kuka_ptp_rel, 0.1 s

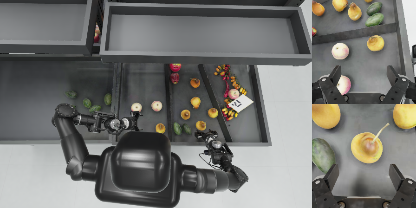R joints 3 -39 44 68 58 -10 -1, 309 -382 87, 52 10 -85, 18 -98 -1, 87. L joints -68 31 18 -108 -55 22 -11, 285 55 236, 27 -53 -80, -96 -11 -26, 87. Camera 44 -46 1406, 31 2 -95, 11 -99 2

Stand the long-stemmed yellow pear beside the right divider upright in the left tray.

R: PTP_REL {A1 2.42, A2 3.16, A3 -0.83, A4 -6.01, A5 -1.05, A6 1.24, A7 -1.98}
R: GRIP(87.4)
L: GRIP(87.0)
